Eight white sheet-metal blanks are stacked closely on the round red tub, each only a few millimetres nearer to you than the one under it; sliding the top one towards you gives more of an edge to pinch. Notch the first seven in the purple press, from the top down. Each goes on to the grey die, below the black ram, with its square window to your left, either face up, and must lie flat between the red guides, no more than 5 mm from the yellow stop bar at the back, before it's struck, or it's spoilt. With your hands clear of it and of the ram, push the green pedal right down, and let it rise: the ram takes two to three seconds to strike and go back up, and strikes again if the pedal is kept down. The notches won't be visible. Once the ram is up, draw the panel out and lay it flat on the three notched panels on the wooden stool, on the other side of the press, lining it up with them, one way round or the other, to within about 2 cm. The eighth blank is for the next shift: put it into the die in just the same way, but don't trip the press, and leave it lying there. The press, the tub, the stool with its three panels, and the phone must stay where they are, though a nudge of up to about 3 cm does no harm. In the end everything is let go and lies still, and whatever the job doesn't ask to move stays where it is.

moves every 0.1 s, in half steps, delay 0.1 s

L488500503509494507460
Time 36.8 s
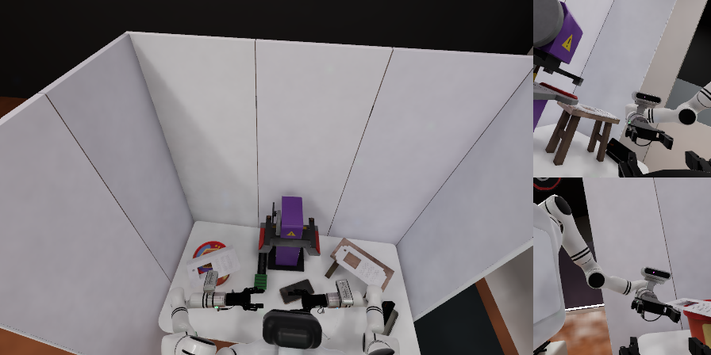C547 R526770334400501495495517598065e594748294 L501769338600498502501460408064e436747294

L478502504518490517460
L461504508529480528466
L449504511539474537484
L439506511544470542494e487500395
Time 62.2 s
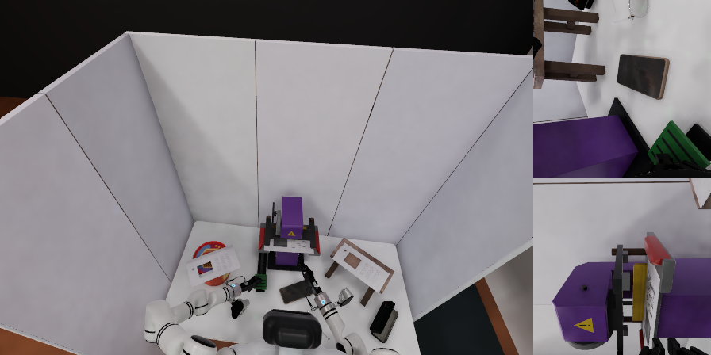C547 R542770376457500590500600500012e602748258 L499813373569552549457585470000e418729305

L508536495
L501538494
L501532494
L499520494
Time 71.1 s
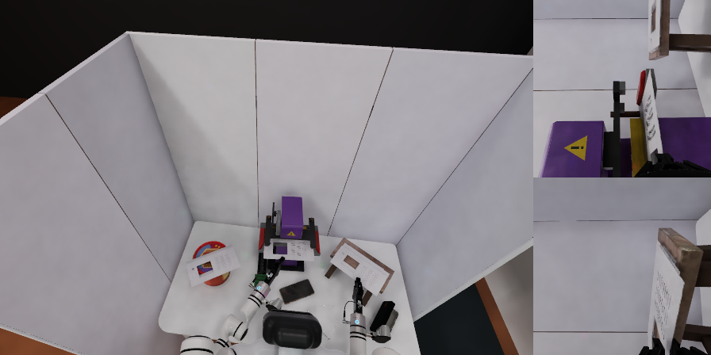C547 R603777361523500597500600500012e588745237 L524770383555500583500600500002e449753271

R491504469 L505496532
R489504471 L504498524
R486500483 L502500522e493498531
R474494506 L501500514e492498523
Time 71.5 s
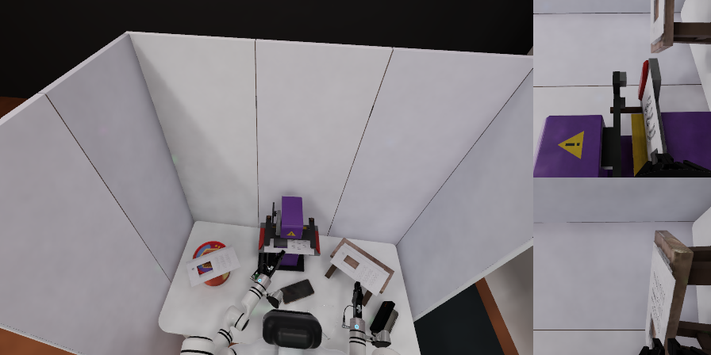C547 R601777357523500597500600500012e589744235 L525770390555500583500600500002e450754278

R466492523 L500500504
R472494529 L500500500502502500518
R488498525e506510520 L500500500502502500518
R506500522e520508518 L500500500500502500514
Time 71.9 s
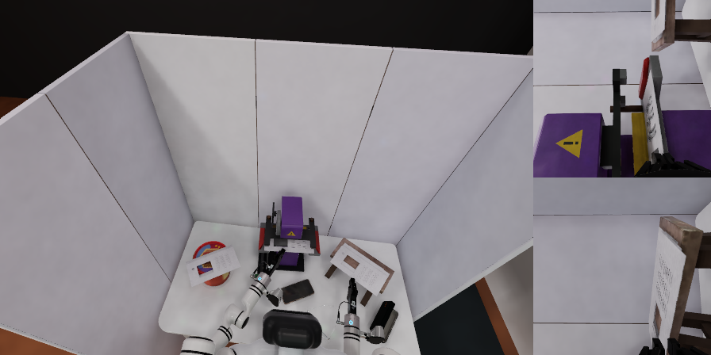C547 R597775362523500597500600500012e586745237 L525769391556499583500600501015e449753280

R510500519 L500504498
R514502519 L488504481
R514504517 L477504464
R507506511 L464512453
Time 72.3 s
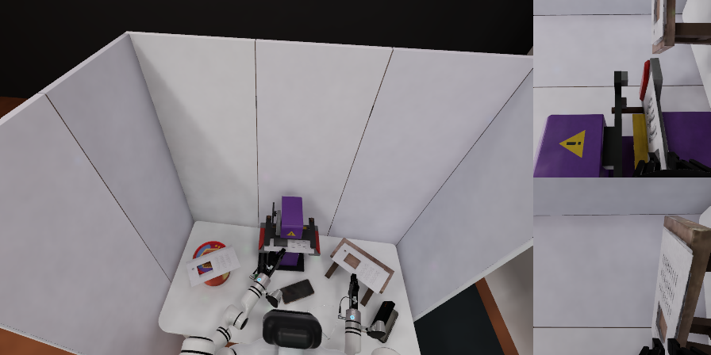C547 R599774365523500597500600500012e589746240 L524769389556499583501600501017e447753279

R502506504e519500508 L459516447
R487506485e512496497 L453544448493504507482
R473504470 L450566452487510513482
R448504462500494500500 L449584466478520524491
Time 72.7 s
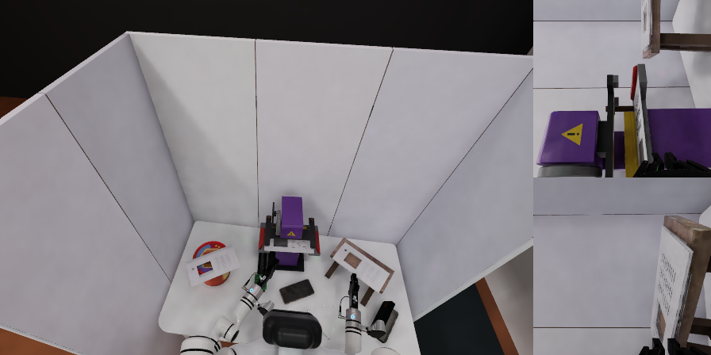C547 R598775364522500597500600500012e591746240 L516775379558503581498600498005e438750273

R430500460500488500500 L450590480471528531500
R406496484498472500500 L451588490469530535500
R396492505498460500500 L449590490469530537500
R383490520500452498500 L455584492473528533500
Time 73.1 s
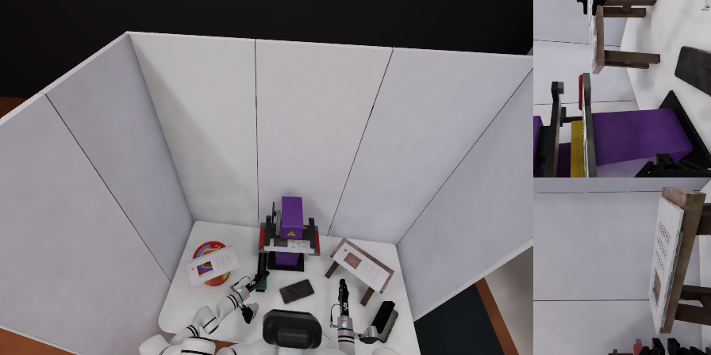C547 R582774360509500600499600500012e592744237 L507794374568532566476595478000e420738286

R378492525500450498500 L455582496477526530500
R378488529500450498500 L476560500487516517500
R378488529500450498500 L488542505497508508500
R397490539500460498500 L500524498
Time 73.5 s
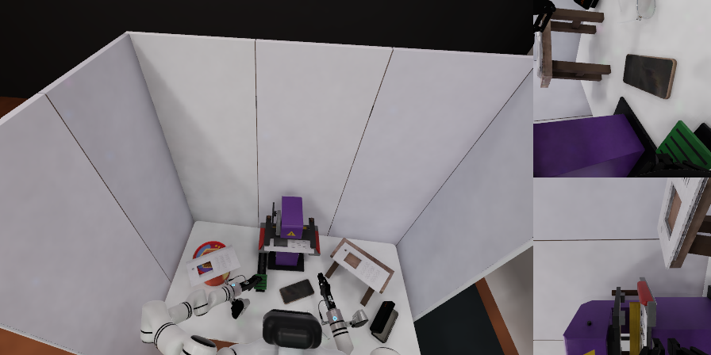C547 R558771365475499597499600500012e603744247 L500809373569552550458586470000e416726305

R414494548500470498500 L502506502
R446500545498484500500 L502498502
R465502537498492500500
R486506519
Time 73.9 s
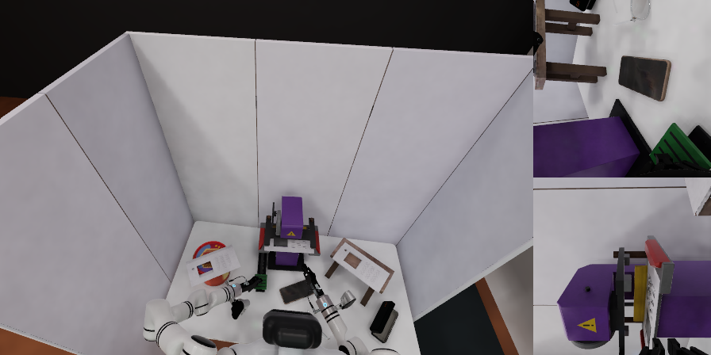C547 R543769375458500591500600500012e607746260 L500811372570552549457585470000e417727306

R494504505
R500506498
R500506498
R500506498
R500506498
R500504500
hold
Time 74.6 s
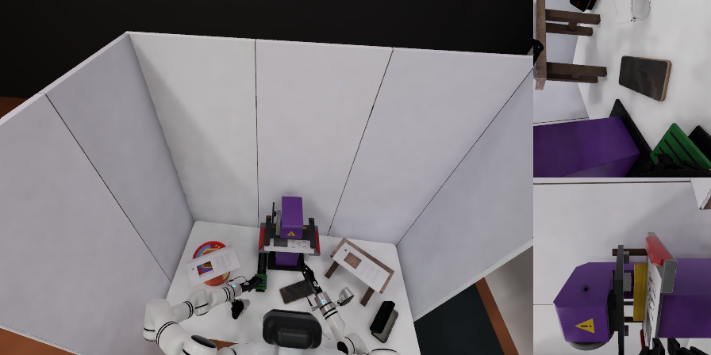C547 R542770376457500590500600500012e607747262 L500811372570552549457585470000e417727306

hold
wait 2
L500516500
L500532500
L504538498
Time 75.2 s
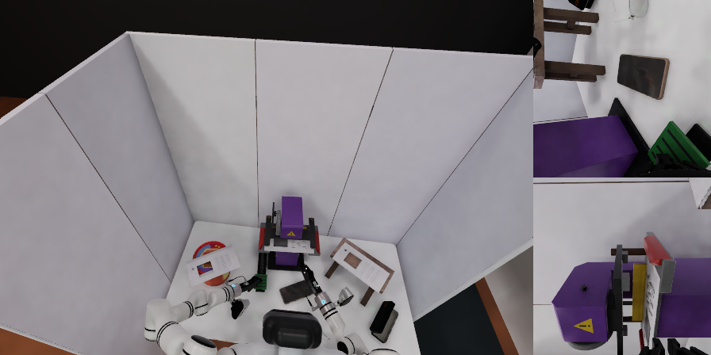C547 R542770376457500590500600500012e607747262 L499813373570552549457585470000e418728306

L506534497
L502536496
L499534494
L500522496
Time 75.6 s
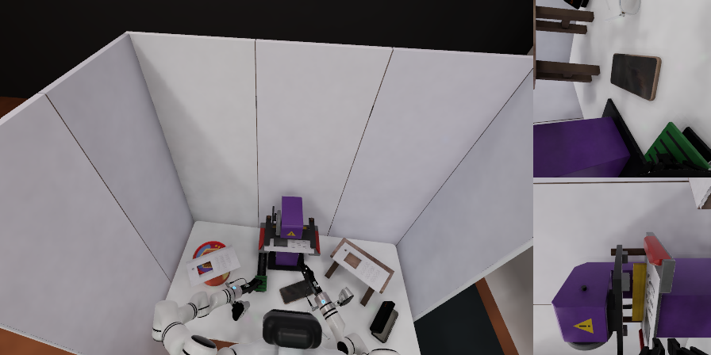C547 R542770376457500590500600500012e607747262 L500819373570551549458586471000e422732306

L500514496
L500488496
L498466496
L487444493502496502519
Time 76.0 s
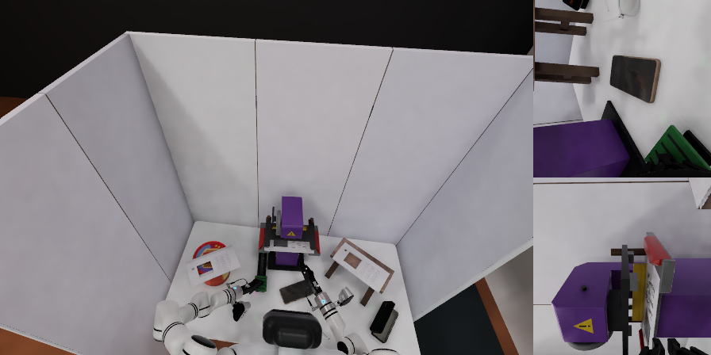C547 R542770376457500590500600500012e607747262 L501815373571551548458586471000e420732304

L477438490504490502519
L459450471508478495515
L446464459515470491500
L424476440517458488500
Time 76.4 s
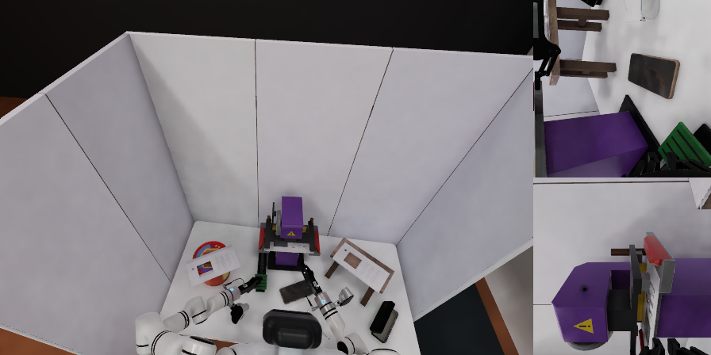C547 R542770376457500590500600500012e607747262 L497805369567546558462589473017e414730291

L418464439521452484500e551538283
L403456444522450482500e573518309
L391456451525452484500
L386454458525452484500
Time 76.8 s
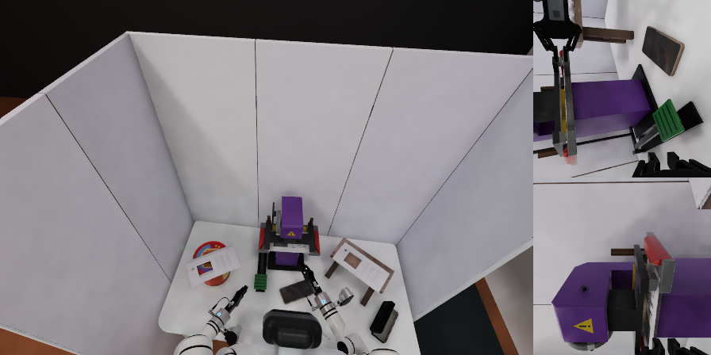C547 R542770376457500590500600500012e607747262 L476796356546526585482596480017e424736252

L384454460525454486500
L386452464525456486500
L389454466525456486500
L411462488519464488500e553512483
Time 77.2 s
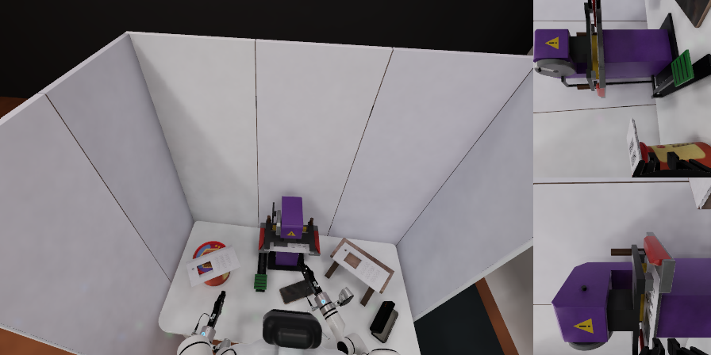C547 R542770376457500590500600500012e607747262 L456788349522509597494600492017e435736240

L428472508513474493500e538516499
L456482528508486497500
L475494536504494498500
L490496525
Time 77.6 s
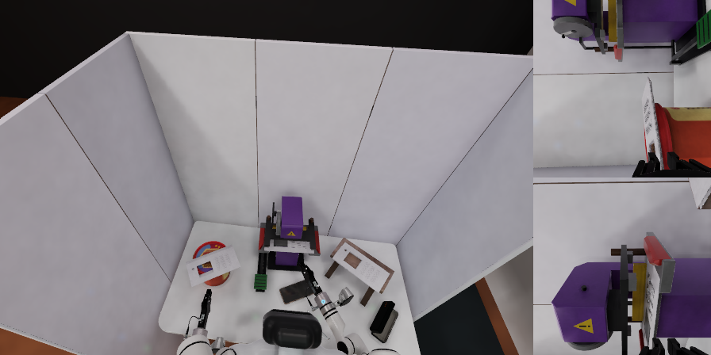C547 R542770376457500590500600500012e607747262 L444783353507499600500600501017e441738239

L495500509
hold
hold
hold
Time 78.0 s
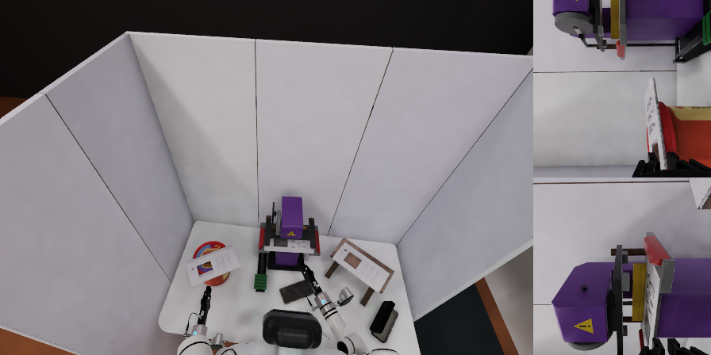C547 R542770376457500590500600500012e607747262 L443783354507499600500600501017e440739240

hold
R491500517 L506510518500498500500
R485500533 L515522535500496500500
R472498549 L512518545
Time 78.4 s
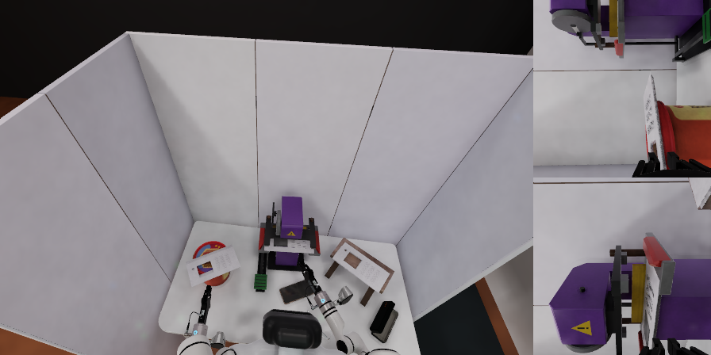C547 R541770378457500590500600499012e606747264 L444784356506499600500600501017e441741242

R469498557 L502512548
R470496549 L490506543
R477496536 L487504537
R482498528 L490510521
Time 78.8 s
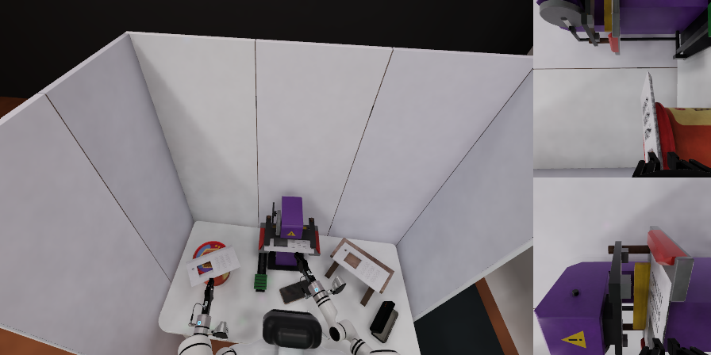C547 R536770389457500590500600500012e601750272 L444787366505499600500600501017e442745249

R486498525 L497516506
R489498513 L503510492
R494498505 L509508483
R498500502500500500488 L510506477
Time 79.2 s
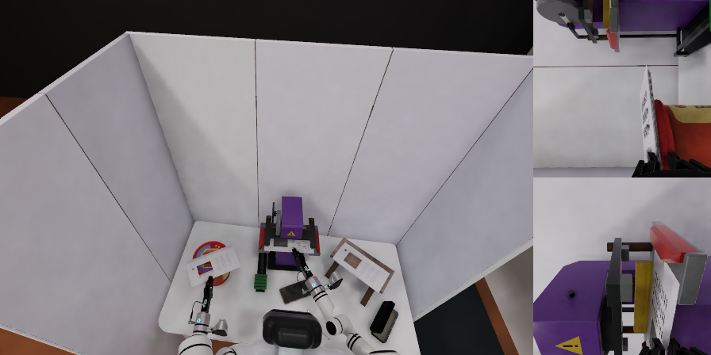C547 R534770392457500590500600500012e599751275 L443788366505498600500600502018e441746251

R498500502502500500488 L512506477e493490487
R499484488502500500495 L507500485498500500482e487490487
R500470474 L501494492498500500482
R516470452 L498496496496500502490
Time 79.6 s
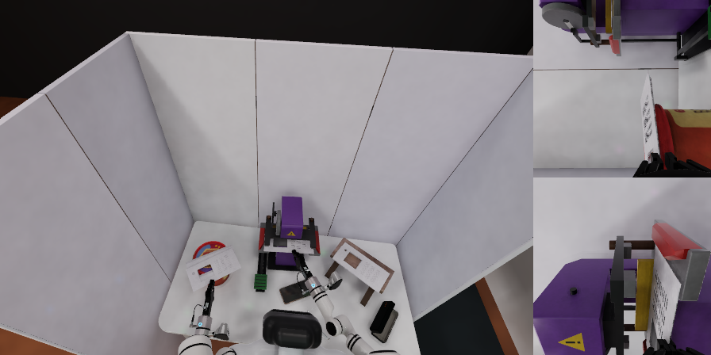C547 R534768390457500590500600500002e599751273 L445786363505497600500600503006e441745249

R531482439 L498502496
R531496445 L498500496
R524498458 L500496496
R514496477 L500498496
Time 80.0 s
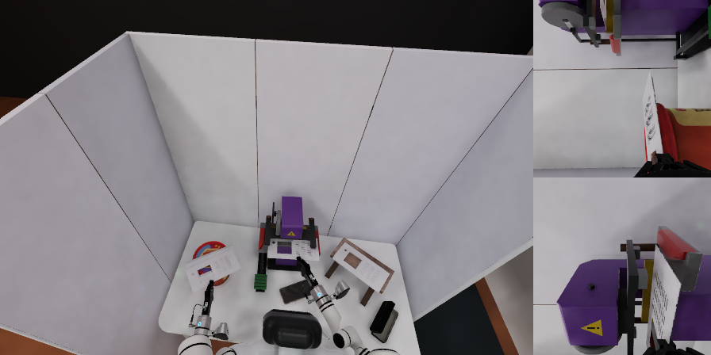C547 R538765380457500590500600500002e603749263 L445786363505499600500600501002e440744247

R505496493
R500494500
R500494500
R498496500
R498496500
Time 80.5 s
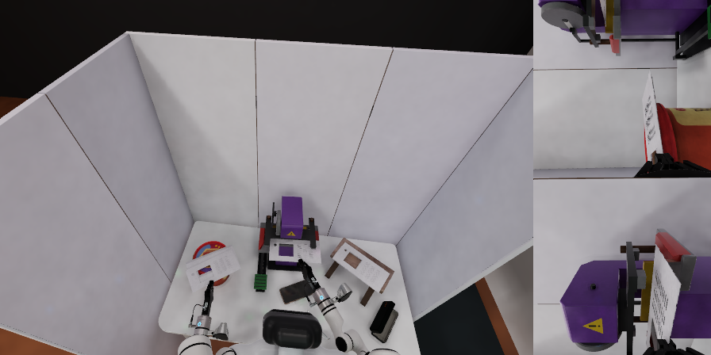C547 R540765378457500590500600500002e605748260 L445786362505500600500600500002e440743246

hold
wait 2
R520500494500506500499 L504476502
R539500490500512500499 L506454501
R571500482498522500499 L530430503502506498499
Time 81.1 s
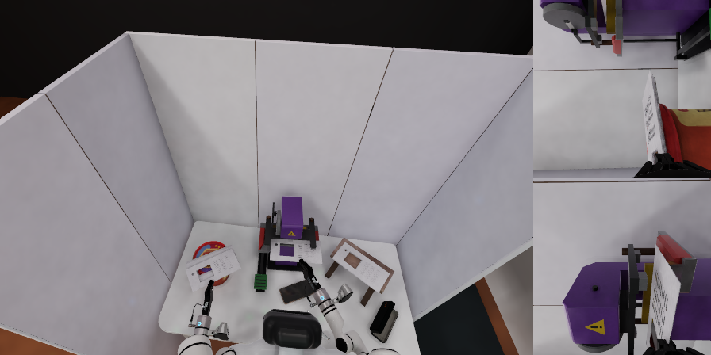C547 R542764377460500591500600500002e604747258 L445782362505500600499600500002e440742244

R592500478500528500499 L554422503500510498499
R612502472500534500499 L591426508500516500499
R618502469500536500499 L609440508498520500499
R624500467500536500499 L625468511498524500499
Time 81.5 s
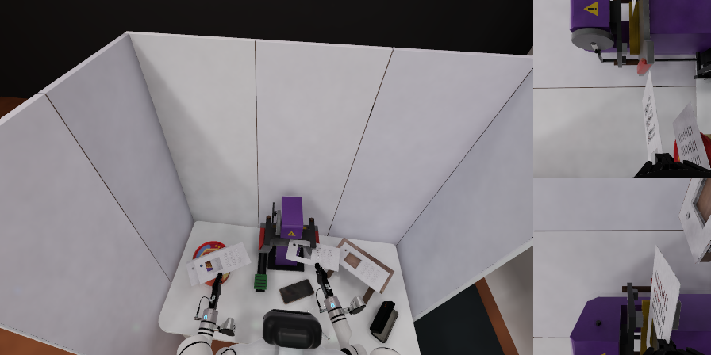C547 R564764372482499598500600501002e600745245 L463766364516500599500600500002e440738239

R622502467498536500499 L632488512500526500499
R622510467498536500499e460488453 L638502514500526500499
R618522467500536500499e459494468 L638494516502526498499e529534536
R602536471500532498499 L638496516502526498499e532536541
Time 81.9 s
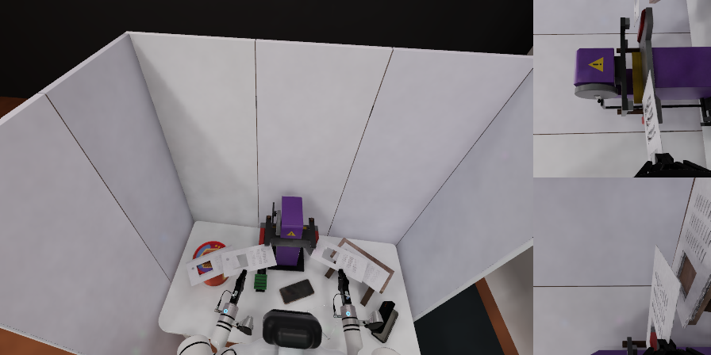C547 R585765366504500600500600500002e595742237 L486766366532500595500600500002e442741242

R584540474500528500499 L638494516502524500499
R559534483500518502499 L632494514502524500499
R541526488500512502499 L622492513502522500499
R520510496500506500499 L589496510500516500499
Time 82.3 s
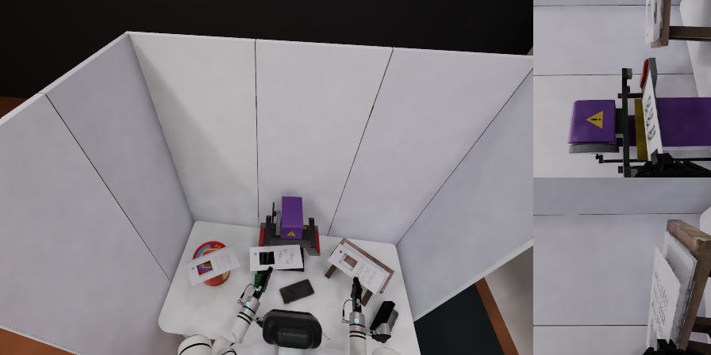C547 R600773361520500598500600500002e591743236 L513766369547500588500600500002e448748251

R506502499 L565494508502512498499
Re510500503 L531496505502506498499
Re512498503 L510494503
L502492502
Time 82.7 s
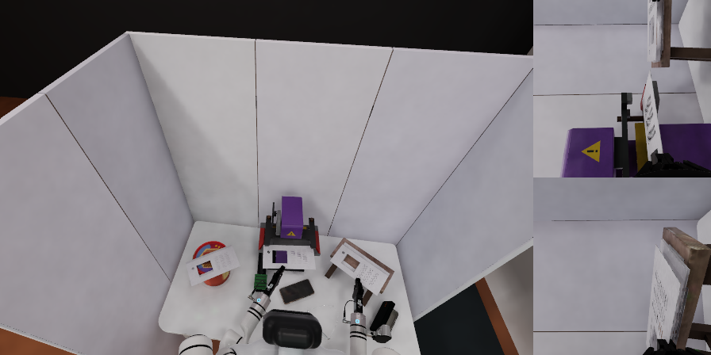C547 R602774361522500597500600500002e591744236 L523766370553500585500600500002e450750257

L502494502
L502494502
L502496502
hold
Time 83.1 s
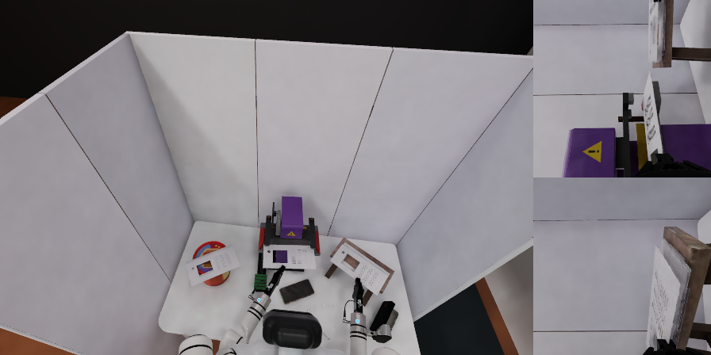C547 R602774361522500597499600500002e592743237 L524765370553499585500600501002e450750257

hold
hold
hold
R502510502 L499510516500502500499
R502520504 L501522532500506500499
